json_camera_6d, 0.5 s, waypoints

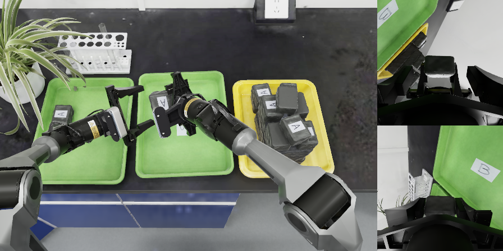R -41 -69 850, -42 -25 87, 23 90 38, 53. L -118 -50 844, 83 -38 40, -23 -90 -37, 84. Camera 896, -1 -48 -88
{"right": {"position": [-0.041, -0.069, 0.850], "rotation": [0.876, -0.362, 0.319, 0.233, 0.897, 0.376], "gripper": 0.053}, "left": {"position": [-0.118, -0.050, 0.844], "rotation": [-0.503, -0.217, 0.837, -0.232, -0.899, -0.372], "gripper": 0.084}}

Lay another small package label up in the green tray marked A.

{"right": {"position": [-0.041, -0.070, 0.849], "rotation": [0.876, -0.362, 0.320, 0.233, 0.897, 0.376], "gripper": 0.012}, "left": {"position": [-0.090, -0.058, 0.855], "rotation": [-0.472, -0.236, 0.849, -0.229, -0.898, -0.377], "gripper": 0.085}}
